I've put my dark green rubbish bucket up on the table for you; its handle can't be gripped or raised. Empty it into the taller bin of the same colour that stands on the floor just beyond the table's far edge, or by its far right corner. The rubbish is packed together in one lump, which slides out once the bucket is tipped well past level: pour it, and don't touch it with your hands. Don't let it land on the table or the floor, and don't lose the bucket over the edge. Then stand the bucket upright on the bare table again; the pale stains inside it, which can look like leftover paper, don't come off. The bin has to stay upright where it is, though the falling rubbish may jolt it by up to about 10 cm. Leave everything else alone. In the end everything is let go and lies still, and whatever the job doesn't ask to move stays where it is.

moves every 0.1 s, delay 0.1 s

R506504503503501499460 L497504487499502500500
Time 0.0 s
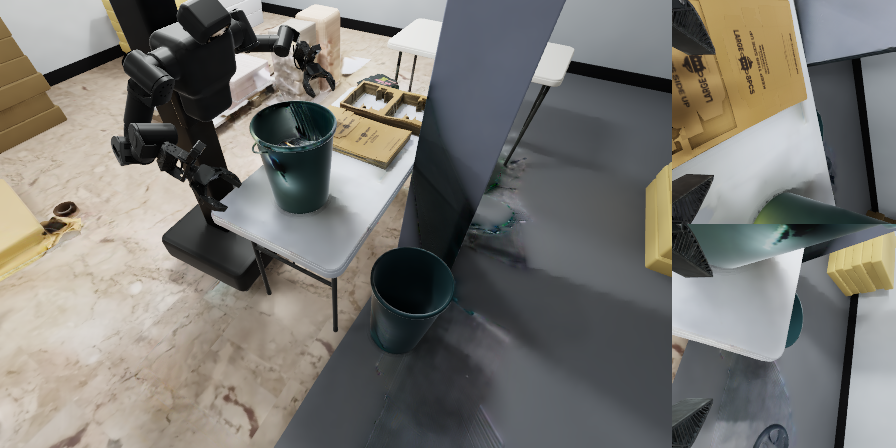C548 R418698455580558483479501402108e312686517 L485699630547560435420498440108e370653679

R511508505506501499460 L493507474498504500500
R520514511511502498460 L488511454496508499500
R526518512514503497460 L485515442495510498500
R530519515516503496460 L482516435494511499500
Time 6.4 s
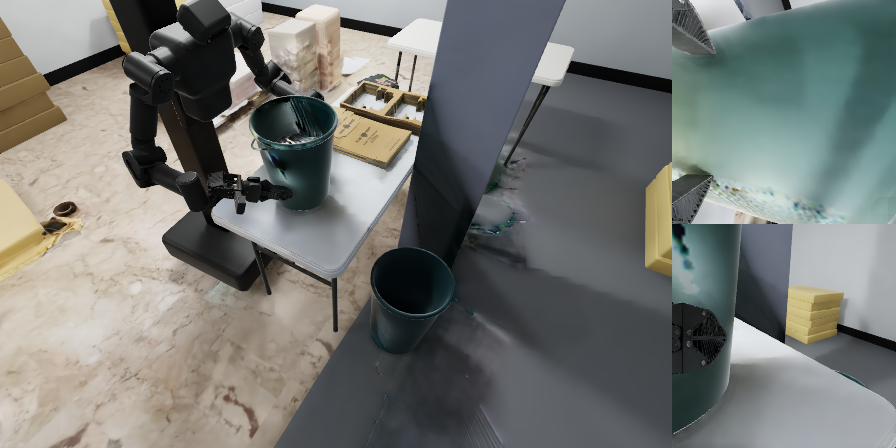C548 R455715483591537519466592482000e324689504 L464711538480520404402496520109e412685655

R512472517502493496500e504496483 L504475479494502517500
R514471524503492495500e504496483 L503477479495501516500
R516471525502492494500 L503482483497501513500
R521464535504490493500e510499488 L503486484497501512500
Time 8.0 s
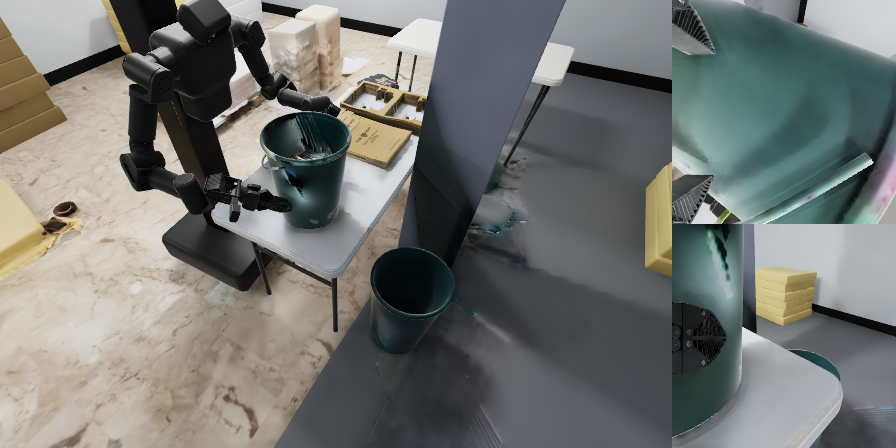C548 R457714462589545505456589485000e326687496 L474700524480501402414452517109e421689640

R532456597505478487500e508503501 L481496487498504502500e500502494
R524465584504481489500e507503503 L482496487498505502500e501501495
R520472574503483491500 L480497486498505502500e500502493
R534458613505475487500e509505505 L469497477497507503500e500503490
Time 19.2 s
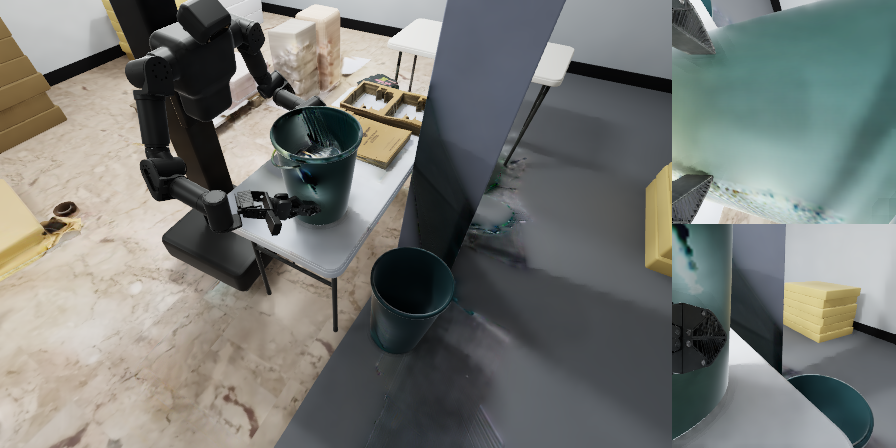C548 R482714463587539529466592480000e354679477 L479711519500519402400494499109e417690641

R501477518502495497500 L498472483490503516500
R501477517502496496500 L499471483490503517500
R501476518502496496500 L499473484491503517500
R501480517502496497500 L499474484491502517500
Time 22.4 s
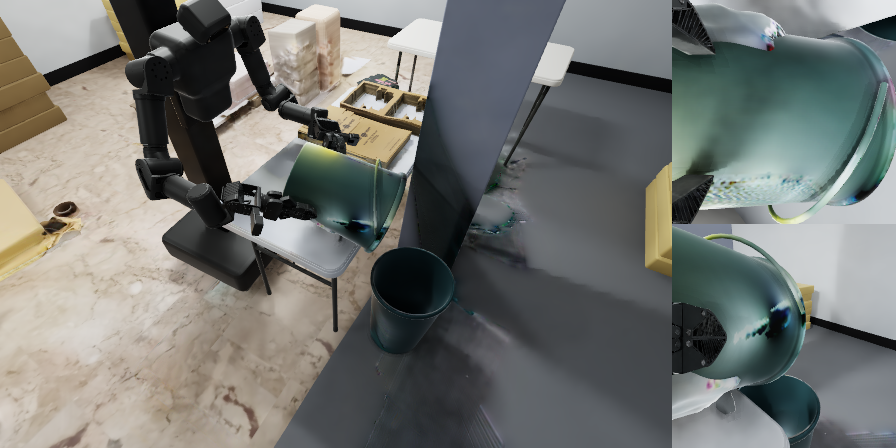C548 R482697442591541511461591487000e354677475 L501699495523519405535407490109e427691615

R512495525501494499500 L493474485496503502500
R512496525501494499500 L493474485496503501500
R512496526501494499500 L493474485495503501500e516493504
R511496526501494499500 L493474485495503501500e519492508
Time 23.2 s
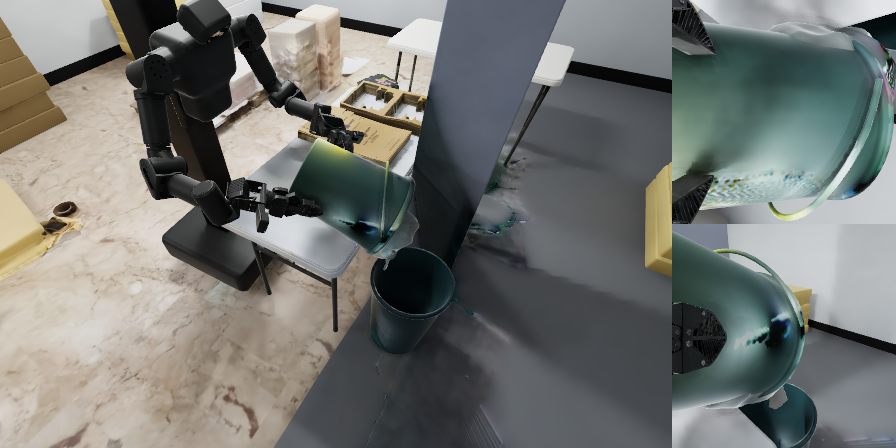C548 R486693440591540510462591487000e358676474 L505696494524522405542410489109e435688618

R509502529501493500500 L490477486496504500500
R509503528501493500500 L491477486496504500500
R509503529501493500500 L491478486496503501500
R509503529501493500500 L491479486496503501500
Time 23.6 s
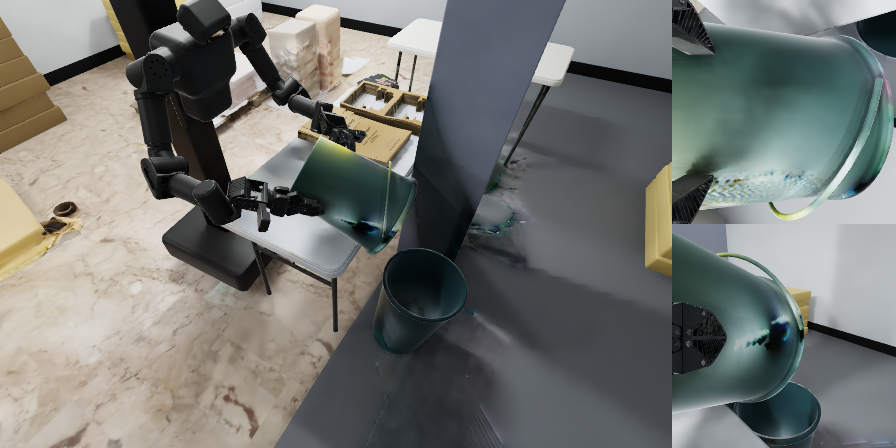C548 R488692440591540510462592487000e359675473 L506695493523524406543411488109e438686619

R510503528501493500500 L490478486496503501500e511494500
R510502528501493500500 L491478486495503501500e512493501
R509504529501493500500 L490478487496503500500
R507505529501493500500 L488479487495503500500
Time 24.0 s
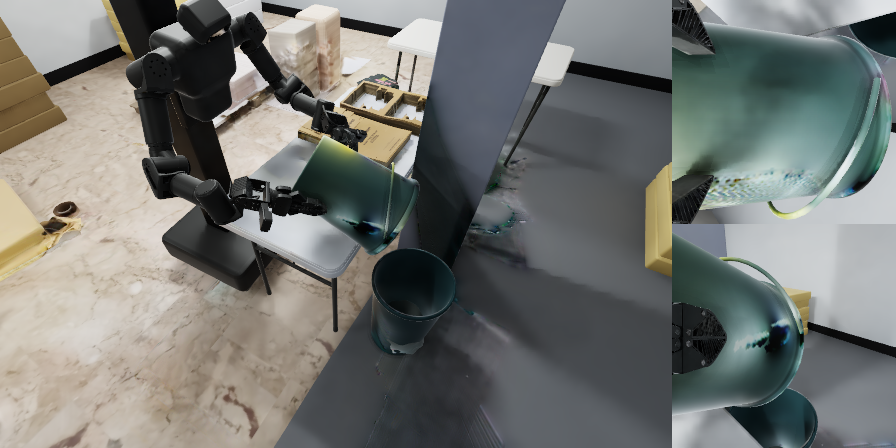C548 R489691439591539510462592488000e361674473 L508694493523525406546412488109e441684620

R506505530501493500500 L487480487495504499500
R505505529501493500500 L486479487495504499500
R505505529501493500500 L486479487495504499500
R505505530501493500500 L486479487495504499500
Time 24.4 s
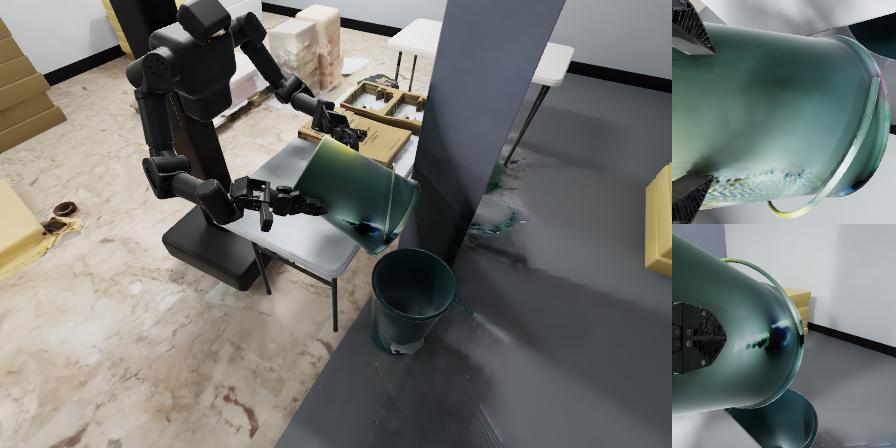C548 R489691439591539510462592488000e361674473 L508694493523526406546412487109e441684620

R505505530501493500500 L486479487495504499500
R505505529501493500500 L486480487495504499500
R505505529500493500500 L486480487495504499500
R505505529500493500500 L486480487494504499500
R505505530501493500500 L486480488494504499500
R505505530501493500500 L486480488495503499500
R505505530501493500500 L486479488495503499500
R505505530501493500500 L486480488495504499500
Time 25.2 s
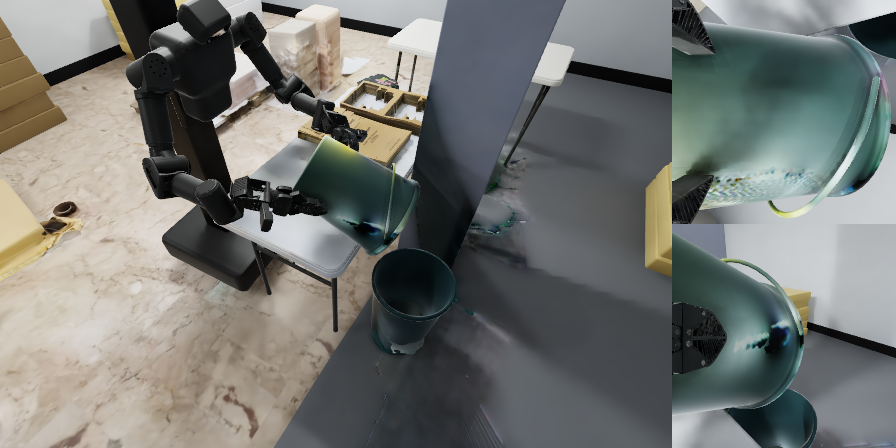C548 R490691439591539510462592487000e361674473 L508694493524525406546412488109e441684620

R505505530501493500500 L486480487495504499500
R505505530501493500500 L486480487495504499500
R505505530501493500500 L486480487495504499500
R505502531501493501500 L483482490493505495500
R505499533501493501500 L480483493491507490500
R503501536501493500500 L479486496490509486500
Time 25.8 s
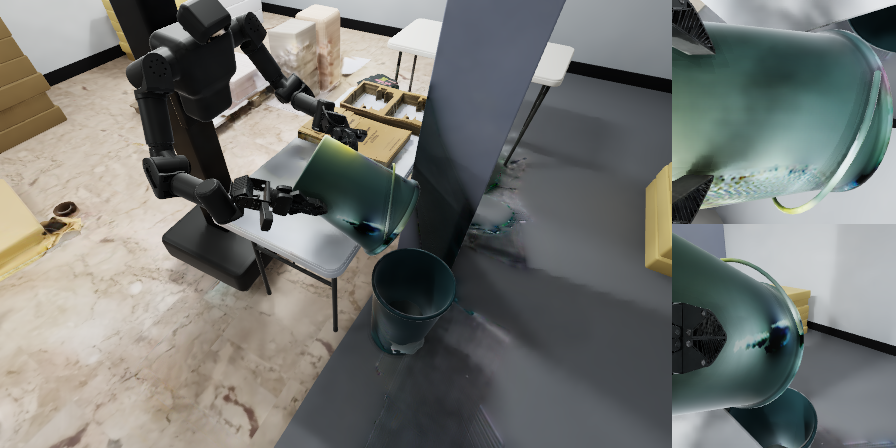C548 R489690440591541510461591487000e361675473 L507694494523520405540409490109e442684622

R500505537501493499500 L478487497490509484500
R497507536501493499500 L477490497490510483500
R497507535501493499500 L475490496490511483500
R497508536501494499500 L478491497492510483500
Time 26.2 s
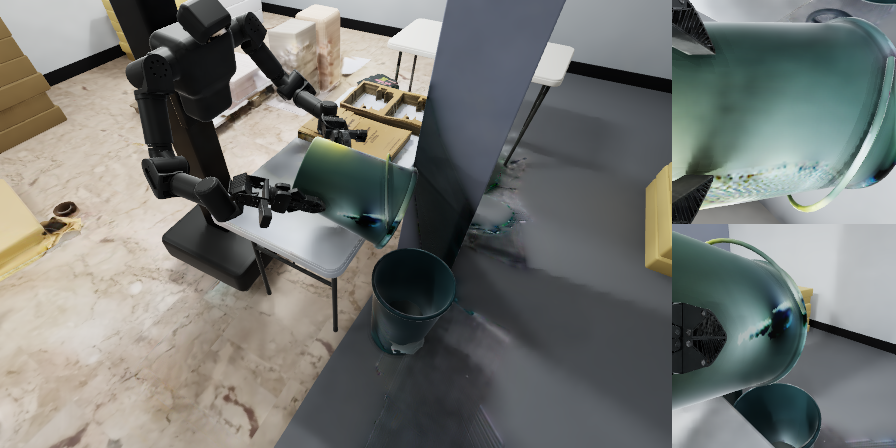C548 R487693443591541511460591487000e358677475 L505694497518506402515401496109e444682626

R498507536501494498500 L478491498492510483500
R498508535501493498500 L477492498492510483500
R497508535502493498500 L477493497493510483500
R496507535501494499500 L479493498493510483500
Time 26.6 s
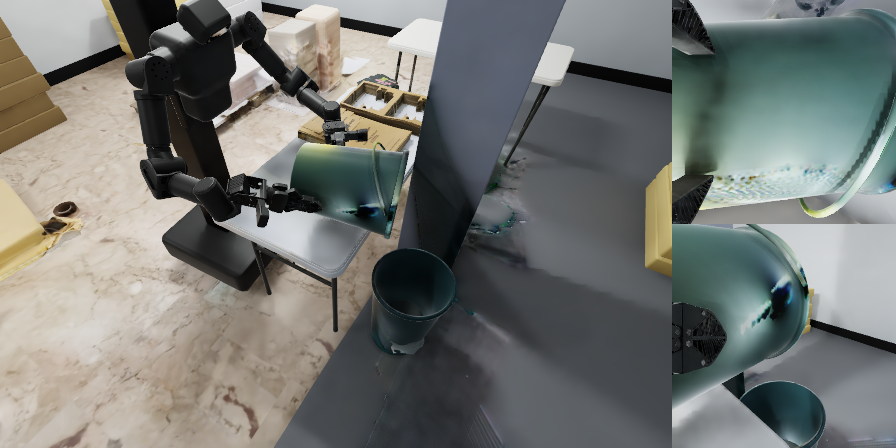C548 R484696447591540511461591487000e355679478 L501696499509497400488401502109e447679628

R497507536501494499500 L480493498493509483500
R496505535501493498500 L480493498494509484500
R495503535501493498500 L480493498494509483500
R494501536501493498500 L482492498495508482500
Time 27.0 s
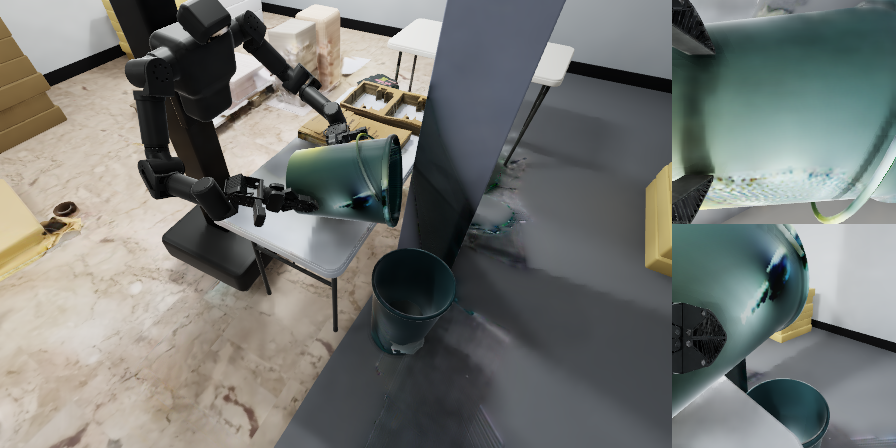C548 R481698450591540511462591487000e350682480 L497698502498491400463408509109e450677629

R493501536501494498500 L482493499495508483500
R493501535501494498500 L481493499496508483500
R493500535501494498500 L482494499496507483500
R495498536501494498500 L481494499497507482500e499501500
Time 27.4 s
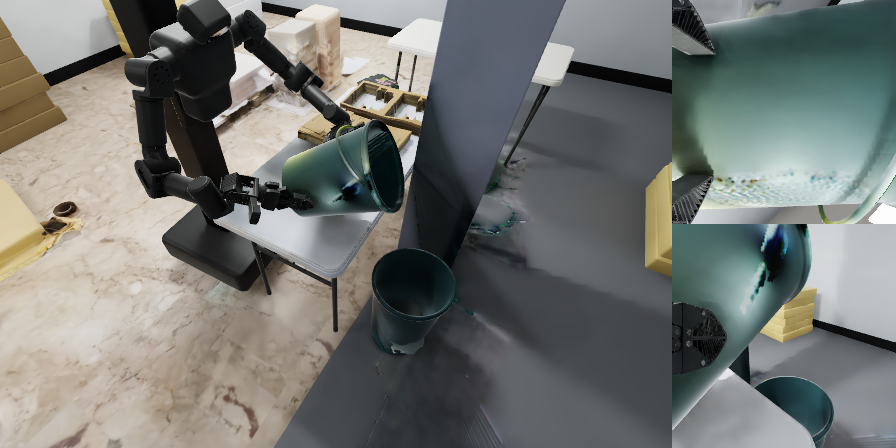C548 R476700454591540511461591487000e346684483 L495698505488491401441421515109e451676631

R497496535501494497500 L479496500498508482500
R498497535501493497500 L481495501497507483500
R497500534501493497500 L481495501497506482500
R496503533501494497500 L480497501497506482500
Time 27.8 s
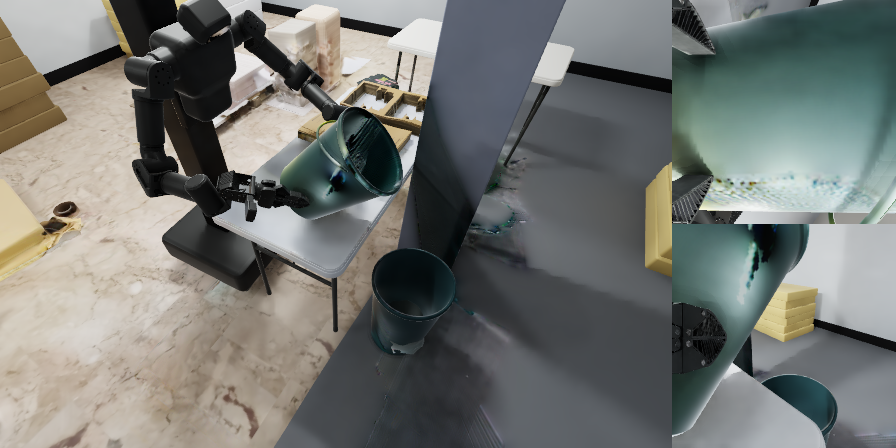C548 R473701457591539511462592486000e342685486 L492700509480496402422440518109e451675633

R496505533501494497500 L480499502498506483500
R500501530502494498500 L482498498498505491500
R500500529501494497500 L482499498498505491500
R500501530501494497500 L481501499498505487500
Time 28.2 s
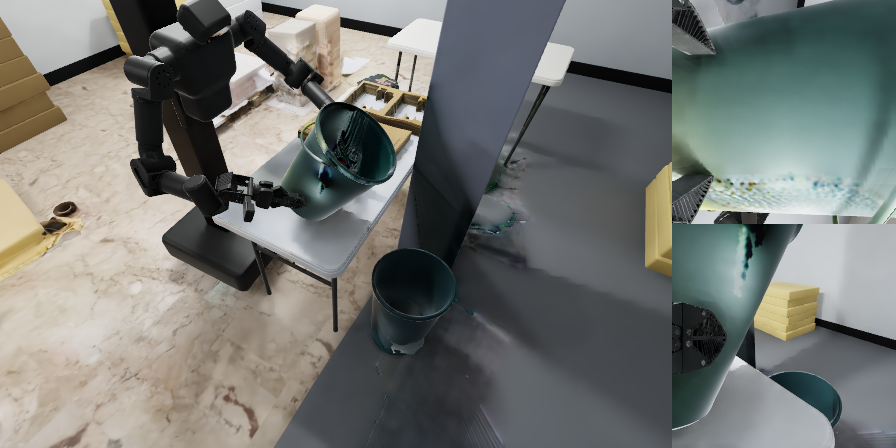C548 R471704460591539511463592486000e339686489 L490701511477501403412456521109e451674636

R500502530502494498500 L482501498498505490500
R500501530501494497500 L482502498498504490500
R500503530501494496500 L482504499499504487500
R500503530502494497500 L482505499499504489500
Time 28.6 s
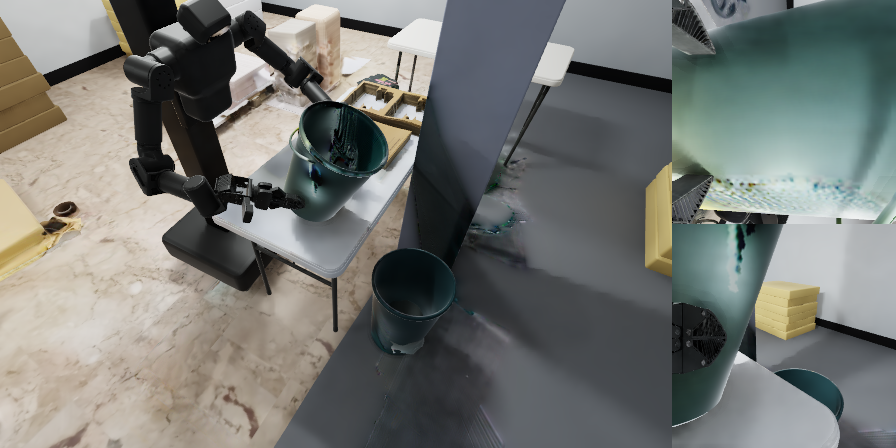C548 R469708462591539511462592486000e337687491 L488705513475507403406473522109e450674638

R501503531502494497500 L483503498499504490500
R501503531501494497500 L483504498499503489500
R501503531501493497500 L483504498499503489500e492506502
R503498530502493496500 L485502497499503494500e493506500
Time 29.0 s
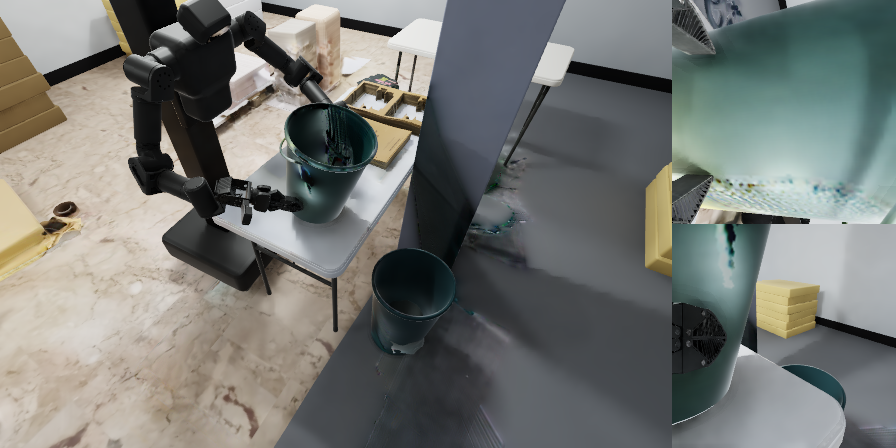C548 R467712464591539511463592486000e335688493 L486709516476513404403489523109e449674640

R503499529502494497500 L486498495497502495500
R502502529502494498500 L486497495497503493500
R503502530502494497500 L486499495498503493500
R504499529502494497500 L487498495498502495500
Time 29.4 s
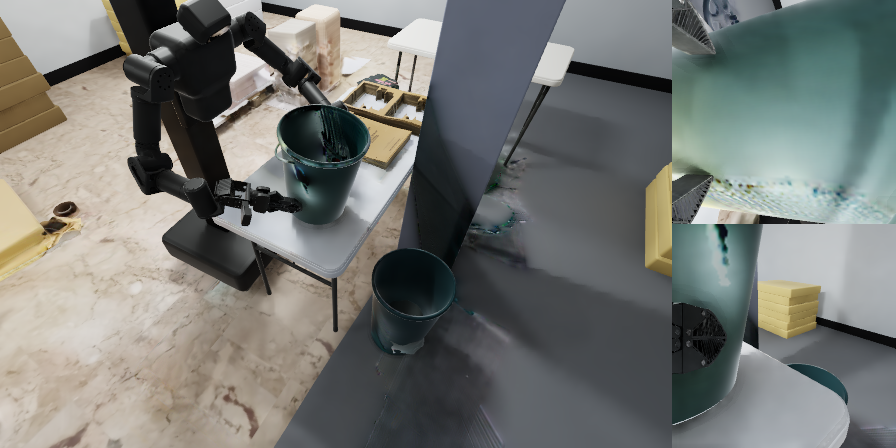C548 R466715465592538511463592486000e333688494 L485711517477516404403498523109e448675641

R505500529502494498500e497499499 L487500494498502498500
R506500528502493497500e498499498 L488500493498502500500
R505500528502493497500 L488501492498503501500
R505501528502494498500 L488501492498503501500
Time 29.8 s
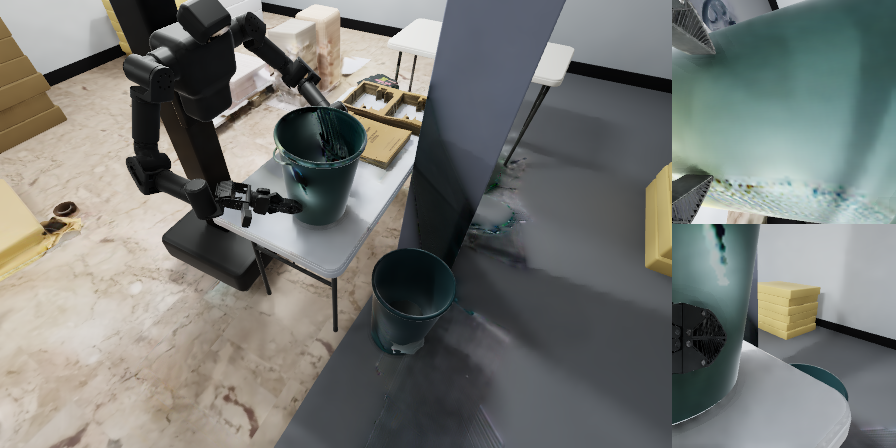C548 R466717465592538511463592486000e333688494 L485713517477516404403500523109e447676641

R505499528502494498500 L488499491498503500500
R506499529503494497500 L488499491498503500500
R506498529503493497500 L488497491498502500500
R506499529503493498500 L488497491
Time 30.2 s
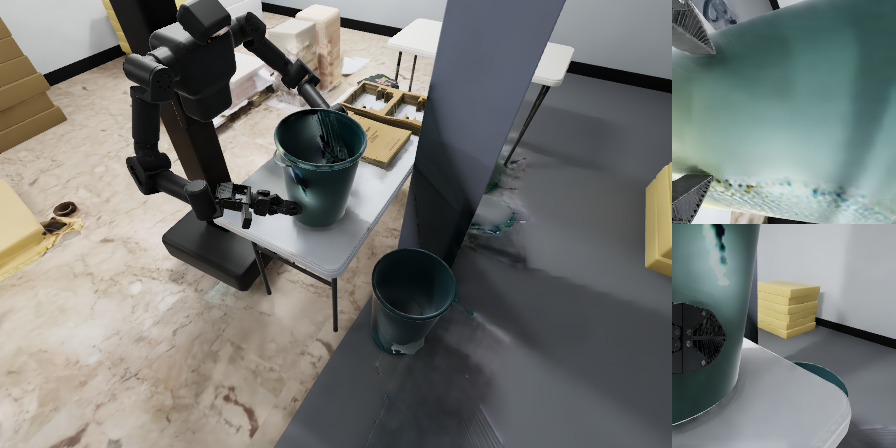C548 R466719465592538510463592486000e333688494 L485715517477516404403500523109e447676640

R506499529502493498500 L488497491498503501500
R506499530502493498500 L488498492498503501500
R505500530502493498500 L487499492498503501500
R504501530502493498500 L487500492498502501500
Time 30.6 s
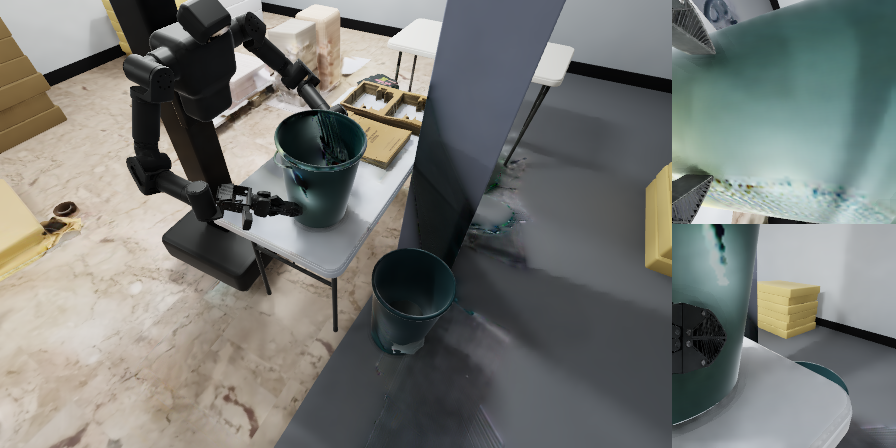C548 R466720465592538511464592486000e333688494 L485716517477516404403500523109e447677639

R504503531502493499500 L486501492
R504504531503493499500 L486503492
R504505531503493500500 L487503492500503501500
R503504532502493500500 L487502493500503501500
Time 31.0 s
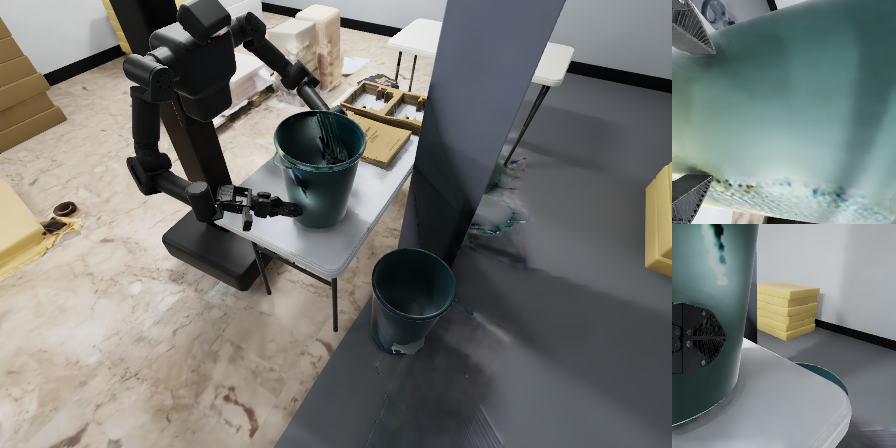C548 R466720465592537510464592486000e333688494 L485716516477515404403501523109e447677638

R503502532502493499500 L487501493
R504501531502493499500 L487500493
R504501531503493500500 L487500493
R504501531503493500500 L487499493
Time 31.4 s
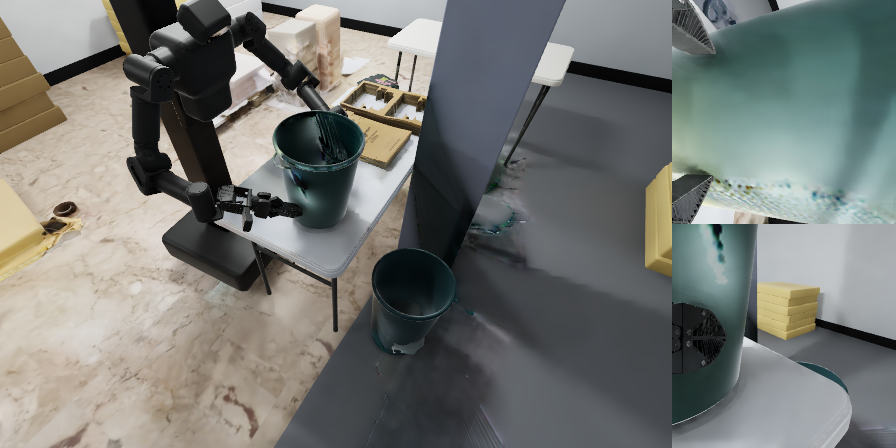C548 R466721465592537510464592486000e333688494 L485717517477516404403501523109e447677638

R504501531502493499500 L487499493
R504501531502493499500 L487499493
R503501531502493499500 L487499493
R503501531502493499500 L487499493
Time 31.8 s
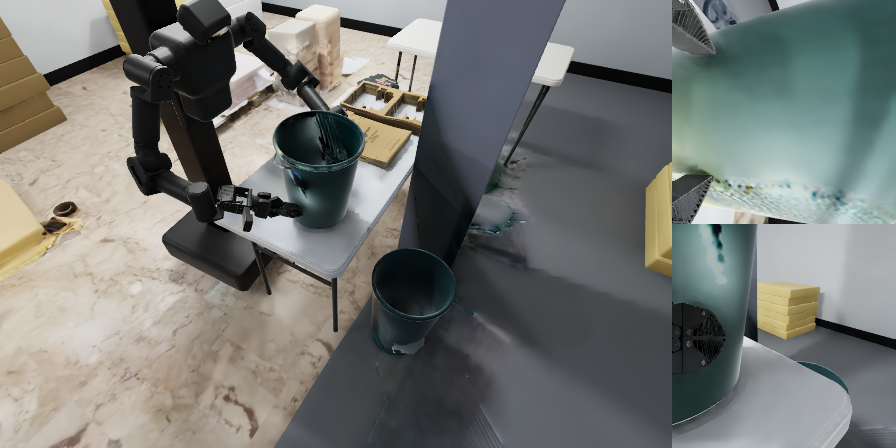C548 R466721465592537510464592486000e333688494 L485717517477516404403501523109e447677638

R504501531503493499500 L487499493
R504501531503493499500 L487499493
R503501531502493499500 L487499493
R503501531502493500500 L487499493
